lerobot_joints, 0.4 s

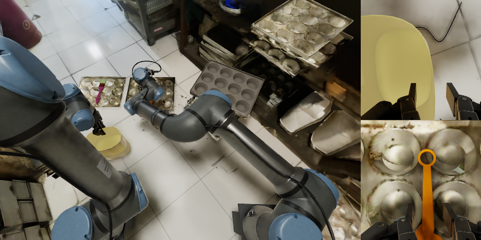R joints -43 -175 -35 -47 76 44, 775 240 45, 34 0 -94, 1 -100 0, 39. L joints -55 -115 -129 -32 92 286, 416 440 181, -11 -3 -99, 94 31 -11, 40. Camera 76 1 1007, 44 2 -90, 3 -100 -1
{"right_j1.pos": -43.0, "right_j2.pos": -174.5, "right_j3.pos": -34.7, "right_j4.pos": -46.6, "right_j5.pos": 75.9, "right_j6.pos": 43.7, "right_grip.pos": 45, "left_j1.pos": -55.1, "left_j2.pos": -114.7, "left_j3.pos": -129.3, "left_j4.pos": -32.2, "left_j5.pos": 92.1, "left_j6.pos": 286.2, "left_grip.pos": 45}

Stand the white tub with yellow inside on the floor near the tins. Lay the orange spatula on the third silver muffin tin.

{"right_j1.pos": -43.0, "right_j2.pos": -172.6, "right_j3.pos": -36.1, "right_j4.pos": -47.0, "right_j5.pos": 75.9, "right_j6.pos": 43.7, "right_grip.pos": 46, "left_j1.pos": -55.1, "left_j2.pos": -112.0, "left_j3.pos": -129.0, "left_j4.pos": -35.2, "left_j5.pos": 92.1, "left_j6.pos": 286.2, "left_grip.pos": 46}
